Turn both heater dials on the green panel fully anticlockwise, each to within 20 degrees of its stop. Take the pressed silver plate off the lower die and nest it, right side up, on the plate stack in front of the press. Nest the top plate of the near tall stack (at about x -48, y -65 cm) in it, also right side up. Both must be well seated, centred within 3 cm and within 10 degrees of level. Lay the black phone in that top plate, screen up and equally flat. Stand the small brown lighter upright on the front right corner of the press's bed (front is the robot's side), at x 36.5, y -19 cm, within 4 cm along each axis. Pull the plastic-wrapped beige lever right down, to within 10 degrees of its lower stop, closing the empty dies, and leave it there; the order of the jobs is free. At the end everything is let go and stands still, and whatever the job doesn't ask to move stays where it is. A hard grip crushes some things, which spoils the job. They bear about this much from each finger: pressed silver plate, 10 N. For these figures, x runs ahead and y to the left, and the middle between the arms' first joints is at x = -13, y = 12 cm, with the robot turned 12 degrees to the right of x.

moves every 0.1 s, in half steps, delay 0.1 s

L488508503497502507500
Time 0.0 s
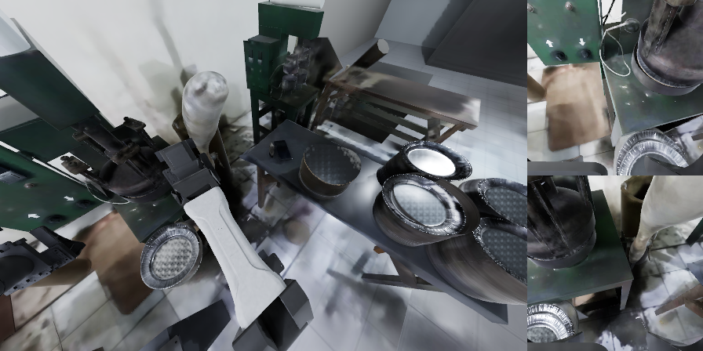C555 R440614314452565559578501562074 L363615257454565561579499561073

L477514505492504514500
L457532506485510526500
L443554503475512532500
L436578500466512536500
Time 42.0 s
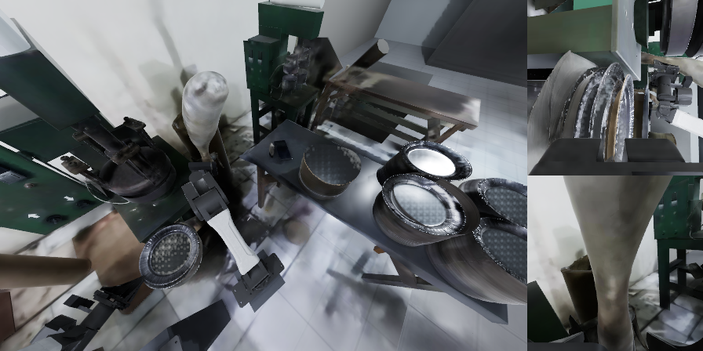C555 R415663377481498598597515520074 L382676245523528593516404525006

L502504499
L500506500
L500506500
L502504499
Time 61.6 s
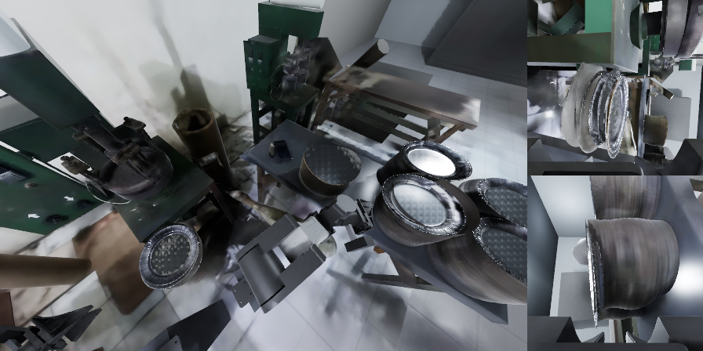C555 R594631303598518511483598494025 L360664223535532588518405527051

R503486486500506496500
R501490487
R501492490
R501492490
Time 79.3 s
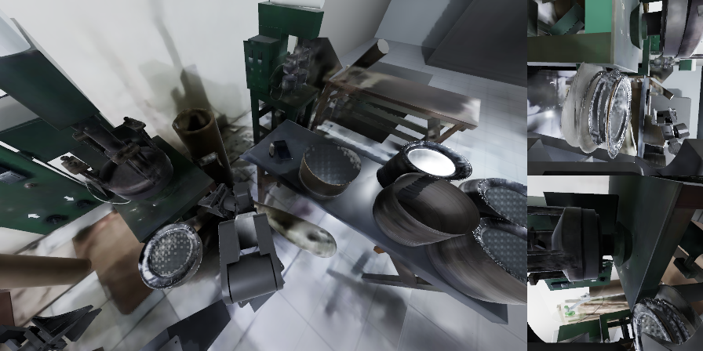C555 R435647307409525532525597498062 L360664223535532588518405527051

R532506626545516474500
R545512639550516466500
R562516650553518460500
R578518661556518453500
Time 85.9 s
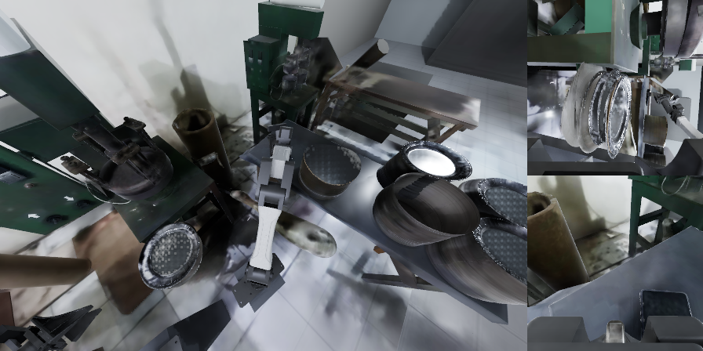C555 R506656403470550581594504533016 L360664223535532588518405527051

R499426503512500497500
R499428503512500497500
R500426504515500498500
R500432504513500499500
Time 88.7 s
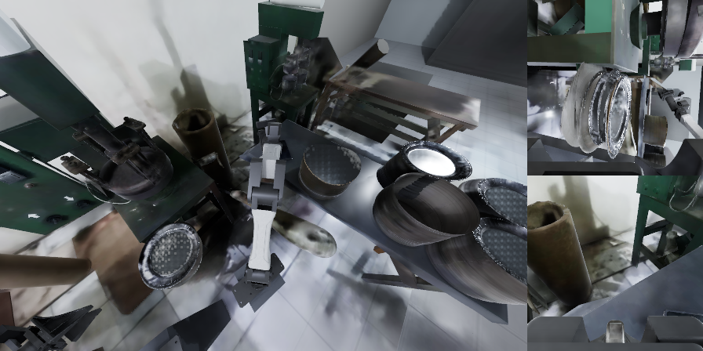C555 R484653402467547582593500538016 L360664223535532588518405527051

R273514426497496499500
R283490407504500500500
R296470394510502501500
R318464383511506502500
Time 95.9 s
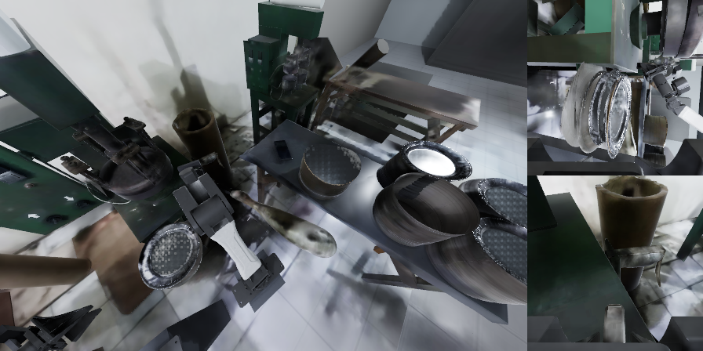C555 R410672356460548578588498547036 L360664223535532588518405527051

R492466510506500506500
R501458490506500506500
R511448472506500506500
R524438452505500504500
R528440440
R529430430
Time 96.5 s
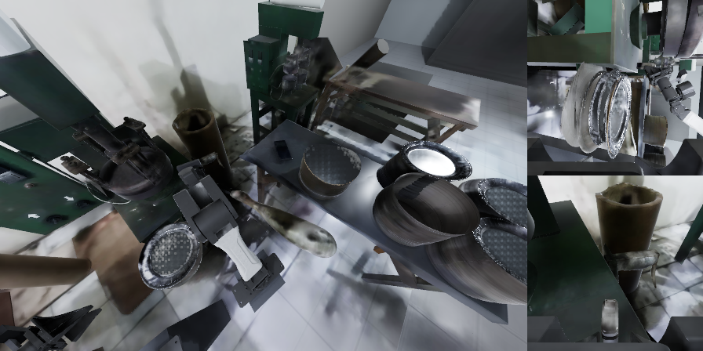C555 R414664351459545580589499546036 L360664223535532588518405527051

R531424421
R521444447
R508468471
R505502485
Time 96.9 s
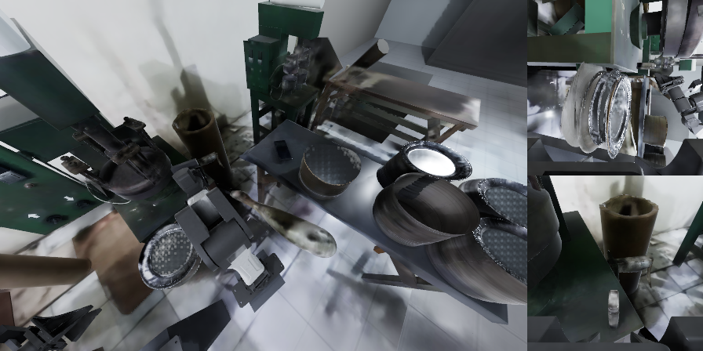C555 R417651343458542580588499547036 L360664223535532588518405527051

R505520485493500497500
R505518485
R503516486
R501512487
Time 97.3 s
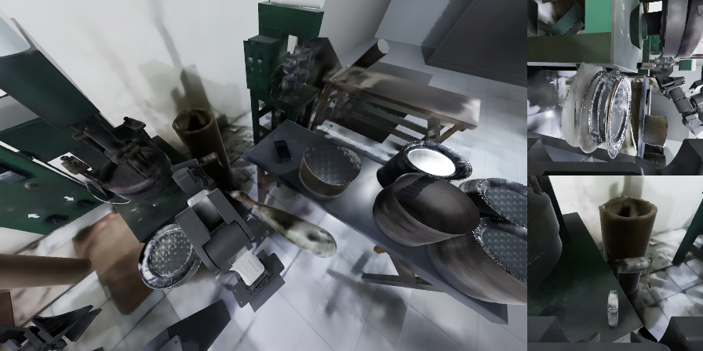C555 R418653342459544580589499546036 L360664223535532588518405527051

R499506491
R498500497
hold
hold
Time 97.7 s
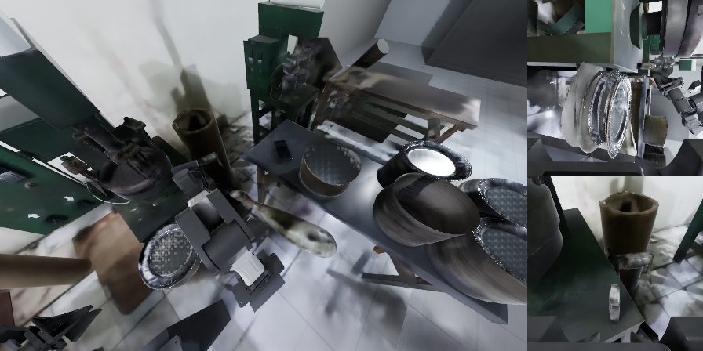C555 R418654341459546579588499547036 L360664223535532588518405527051

hold
R511494521506504494500
R524490542507508489500
R537488566511512479500
R544480588513516475500
R552478604516518473500
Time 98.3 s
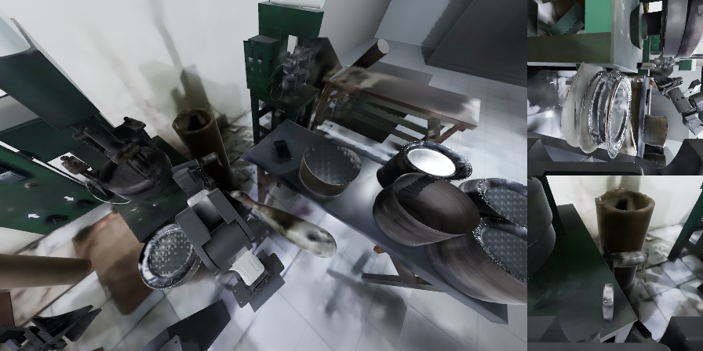C555 R421652346465546581590493543036 L360664223535532588518405527051

R543494579511514476500
R548504572509514473500
R552506576507514470500
R563500588507516467500
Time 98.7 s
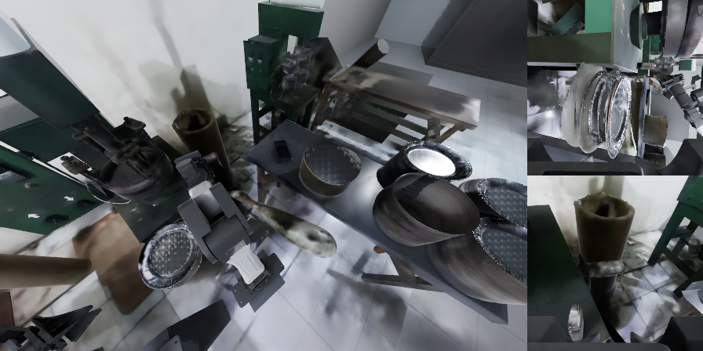C555 R427651355476546586591481536036 L360664223535532588518405527051

R550498572506514475500
R554498570505514473500
R559502571505514471500
R570502581505516466500
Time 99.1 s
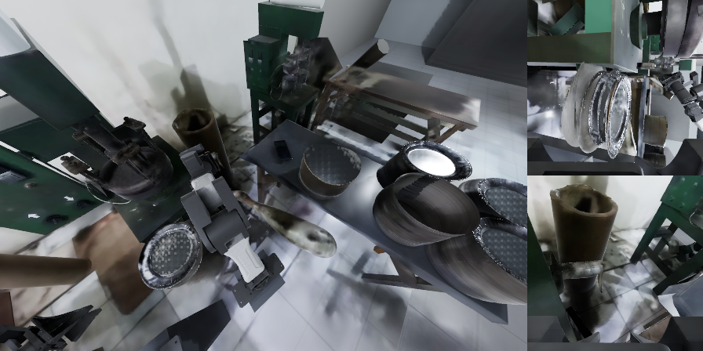C555 R434649364487546588590469530036 L360664223535532588518405527051

R582506581503518463500
R583506580500518462500
R581506576501516464500
R584506573498516463500
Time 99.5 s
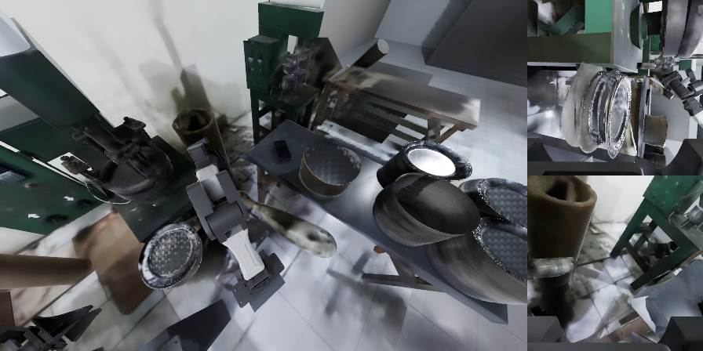C555 R446648374502546589587455521036 L360664223535532588518405527051

R589510569495516463500
R588512565495516463500
R591516561495516463500
R593518557493516462500
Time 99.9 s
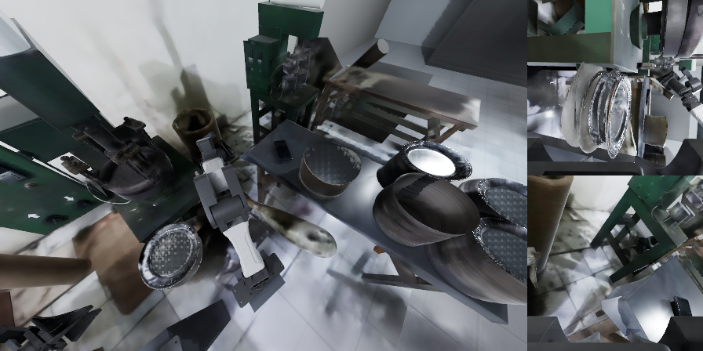C555 R457648382517546587580442516036 L360664223535532588518405527051

R590520552489516464500
R593522550488516463500
R596522548488516463500
R592522544488514465500
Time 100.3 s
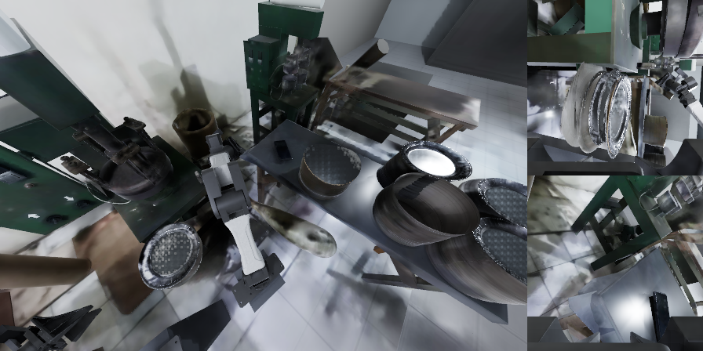C555 R470650389531547583570430513036 L360664223535532588518405527051

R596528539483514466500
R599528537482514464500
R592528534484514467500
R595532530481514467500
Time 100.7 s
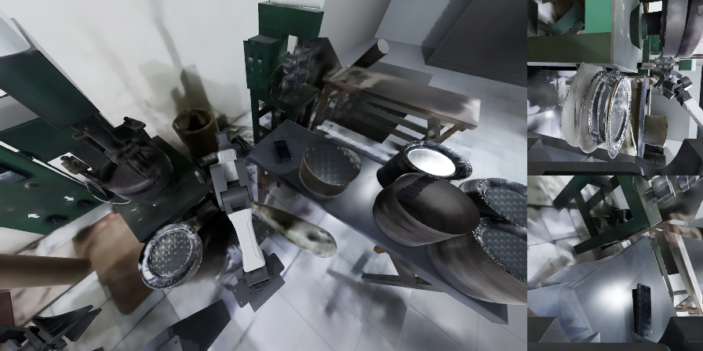C555 R483652393544547577560421514036 L360664223535532588518405527051

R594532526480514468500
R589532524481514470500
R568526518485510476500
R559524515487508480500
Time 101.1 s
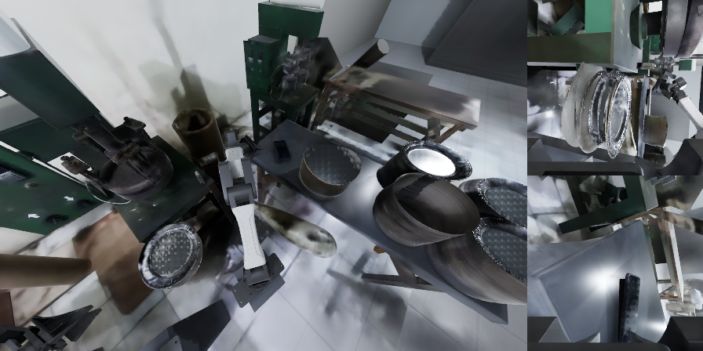C555 R494654395555547570550415517036 L360664223535532588518405527051

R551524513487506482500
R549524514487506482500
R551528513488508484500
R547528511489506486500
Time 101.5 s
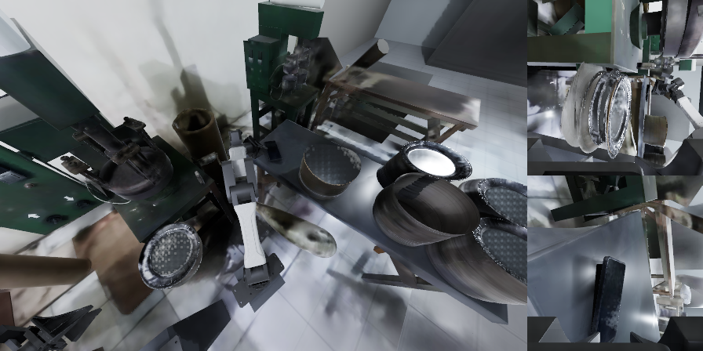C555 R499655396559546566545413520036 L360664223535532588518405527051

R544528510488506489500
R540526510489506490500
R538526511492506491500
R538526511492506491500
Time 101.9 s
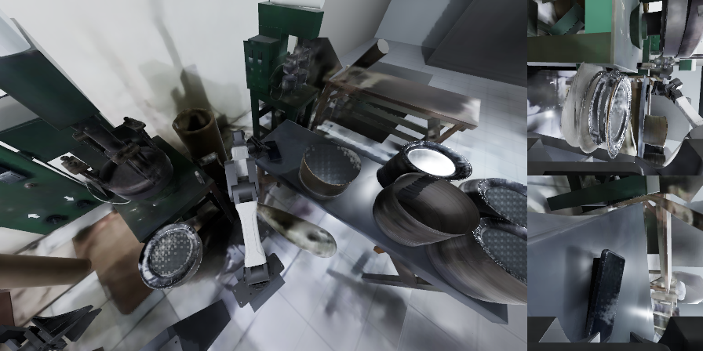C555 R502655396562546564542412522036 L360664223535532588518405527051

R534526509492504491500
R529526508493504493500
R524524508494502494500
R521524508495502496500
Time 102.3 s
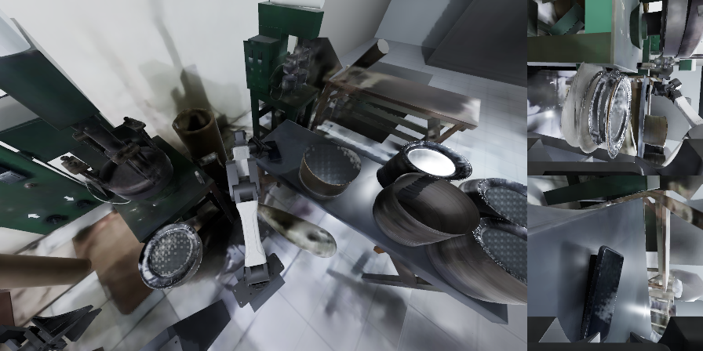C555 R504656397564545562541411523036 L360664223535532588518405527051

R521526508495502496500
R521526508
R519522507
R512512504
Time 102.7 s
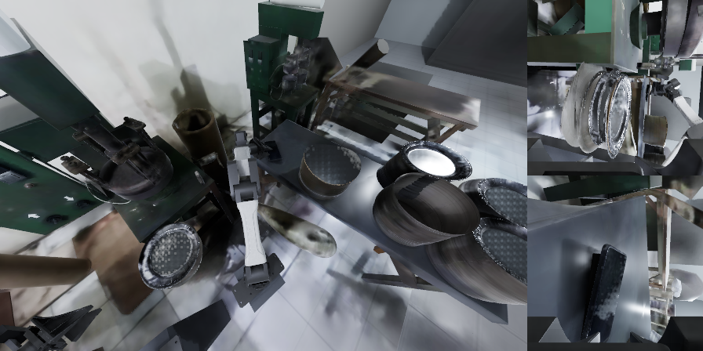C555 R506659397565546561539412525036 L360664223535532588518405527051

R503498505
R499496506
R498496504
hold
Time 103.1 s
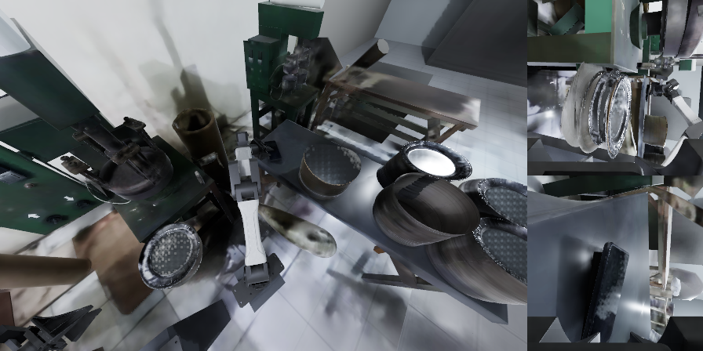C555 R506658398565545561539411524036 L360664223535532588518405527051

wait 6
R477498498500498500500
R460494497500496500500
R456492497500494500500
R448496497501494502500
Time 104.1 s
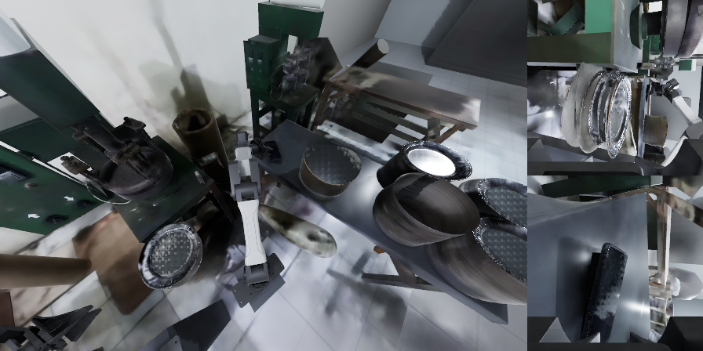C555 R505658398565545561539411525036 L360664223535532588518405527051

R447500498501494502500
R455502496
R463502497
R469504496500498500500
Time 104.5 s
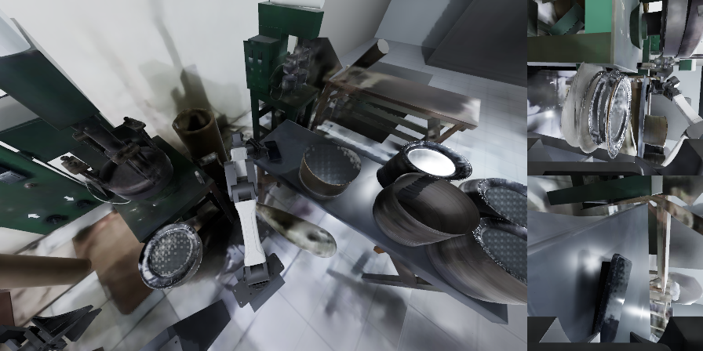C555 R499659398563545563538411526036 L360664223535532588518405527051

R469504496
R469504496501496502500
R466504495
R472506497
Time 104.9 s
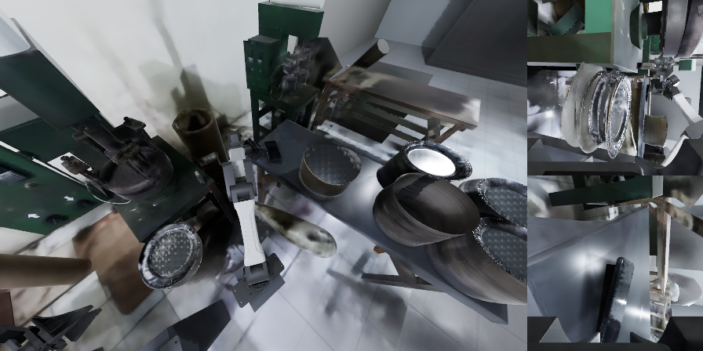C555 R497659398563545564538411526036 L360664223535532588518405527051

R476506496
R482504495
R483504496
R485502495
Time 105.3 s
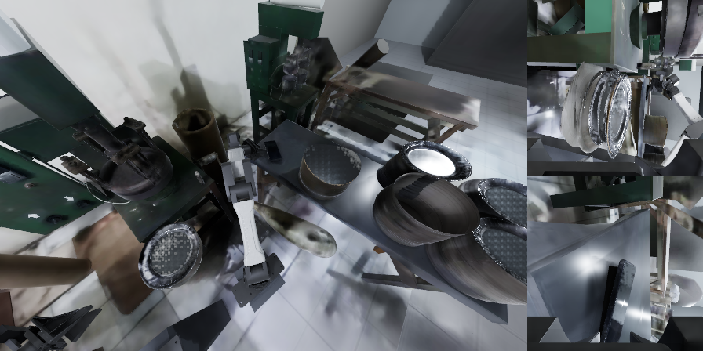C555 R496659398562545564538411526036 L360664223535532588518405527051

R486502497
R491502496
R498502497
hold
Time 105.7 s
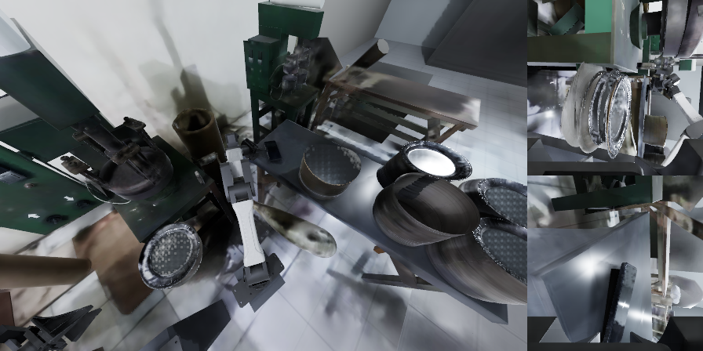C555 R493659397561545565538411525036 L360664223535532588518405527051

R503502498
R503502498
hold
R509510506
R516516514
R524528527
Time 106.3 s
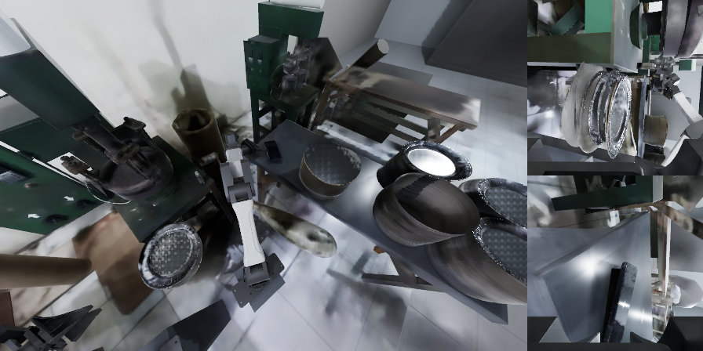C555 R493661397562545564538411526036 L360664223535532588518405527051

R530532540
R538522545
R543508546
R544508541
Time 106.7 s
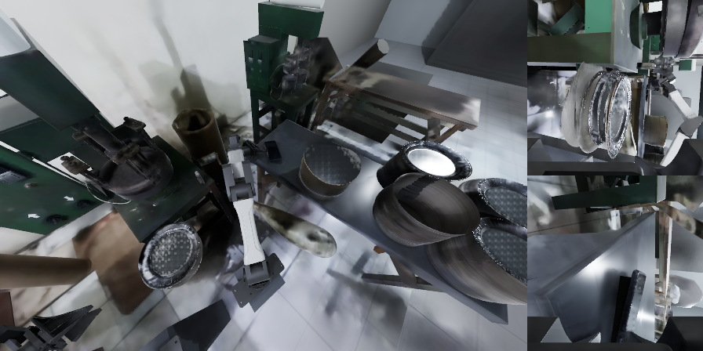C555 R496664402562544564538411525035 L360664223535532588518405527051

R541508535
R529510524496496500495
R520508516496496500495
R515508512496496500500
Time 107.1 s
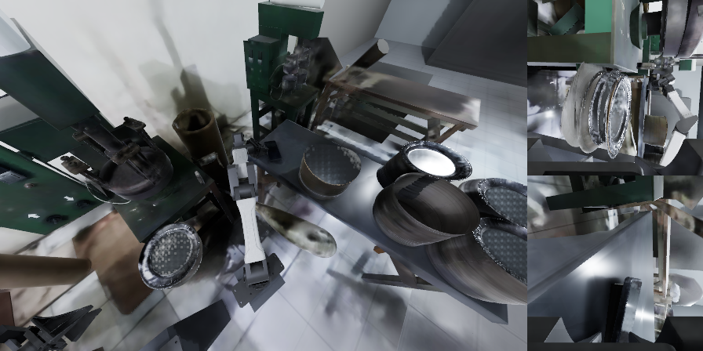C555 R500665405563544564538411525027 L360664223535532588518405527051

R510502512
R509502511
R509504511
R510502508
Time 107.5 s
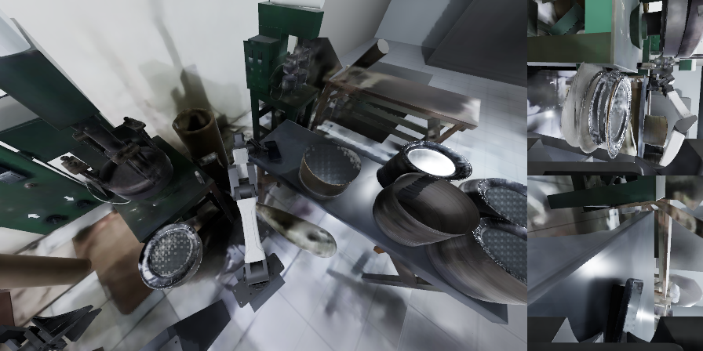C555 R500665406562545564538411525028 L360664223535532588518405527051

R509502506498498501492
R507502503498498501492
R503502501500500500495
R499504498
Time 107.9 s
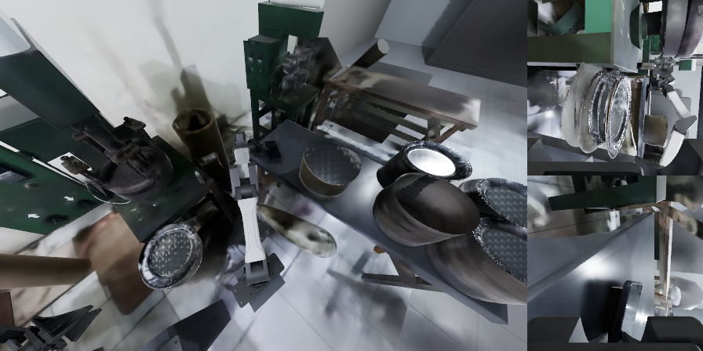C555 R501665407561545565538411526020 L360664223535532588518405527051

R496502498
R496502498
R496502498
R496502498500500500492
R496500498500500500492
R496500498500500500488
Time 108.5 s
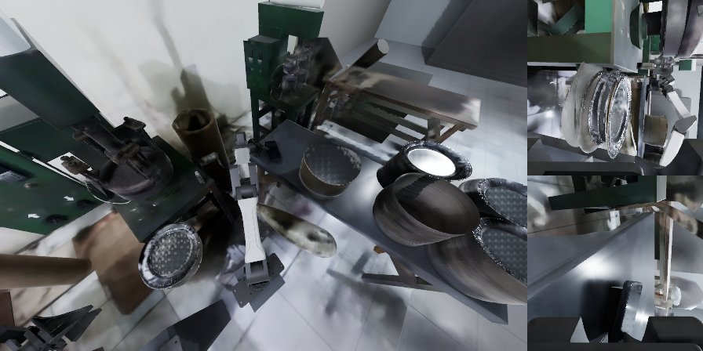C555 R502665407561545565538411526017 L360664223535532588518405527051

R498498497500500500492
R499494498500500500489
R499492498498500501493
R499488498498500501493
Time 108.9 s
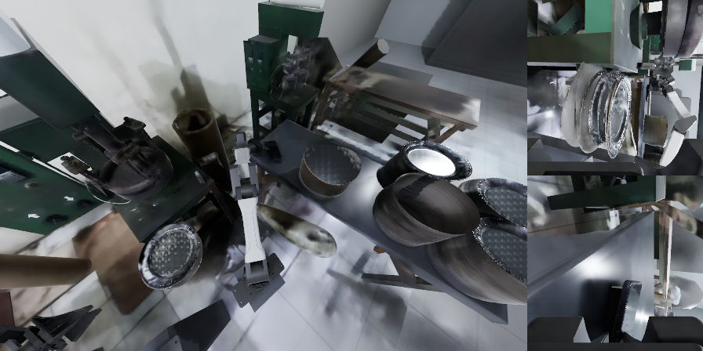C555 R502665407562545564538411526016 L360664223535532588518405527051

R499484498500500500493
R499478498
R499470498
R499454498
R500436500
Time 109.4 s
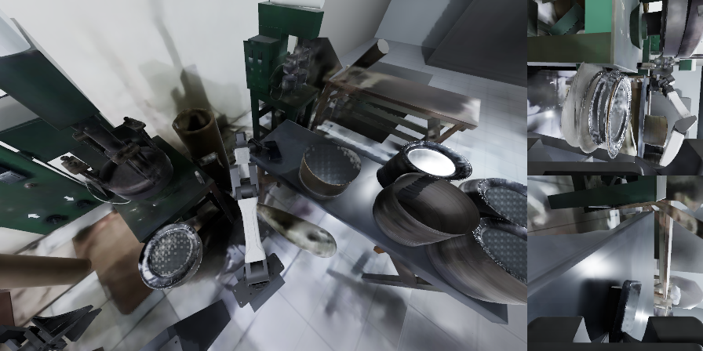C555 R502665407562546564537411527015 L360664223535532588518405527051

R494406494
R486378490507500503490
R471362473509500504490
R453352463517500504490
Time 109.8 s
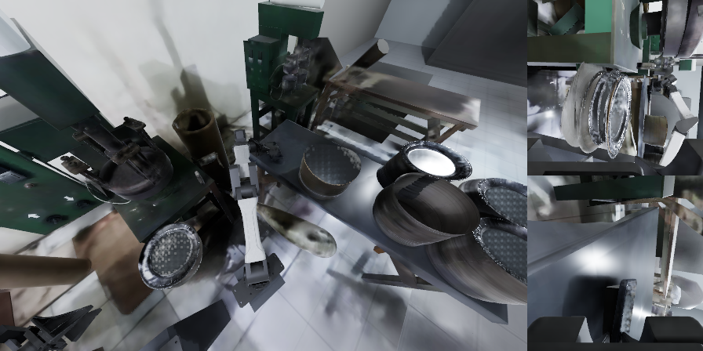C555 R502660404563550560537413533011 L360664223535532588518405527051

R454370472519498504491
R463398483518498503493
R483416492515502502495
R500422493514504500495
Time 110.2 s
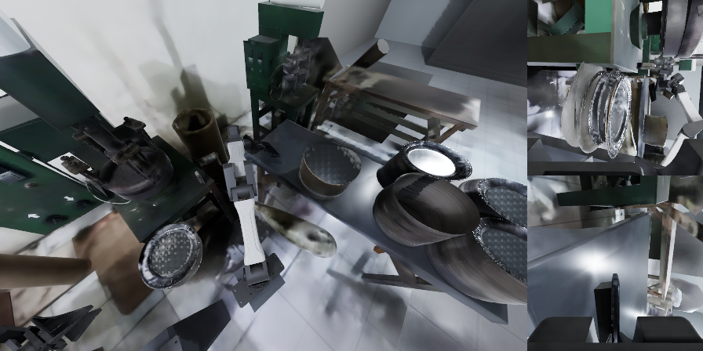C555 R495654401560550562537413533008 L360664223535532588518405527051

R503418498516504499493
R504418500517504501493
R504418500516504499493
R504424500516504499493
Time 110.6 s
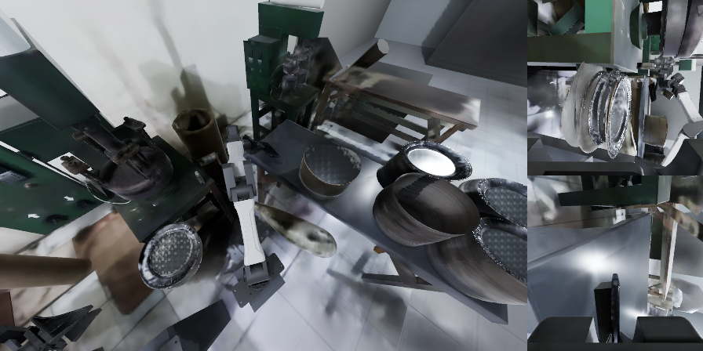C555 R495651400560549563538413532008 L360664223535532588518405527051

R504444500512504500492
R503472498506502498493
hold
R500514500
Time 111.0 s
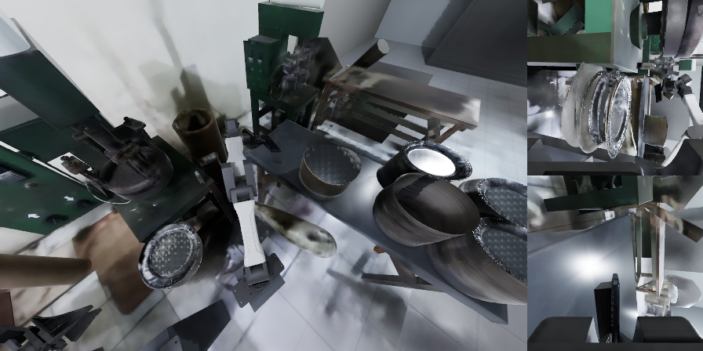C555 R496642400562545565538411525008 L360664223535532588518405527051

R500516500
R498514501
R498512501
R498512501
R498512501
R498512501
R500512500
R500512500
R500512500
R498512501
R498510501
R500510500
R500510500
R494508499
R477504498498494501492
R454496491497486502493
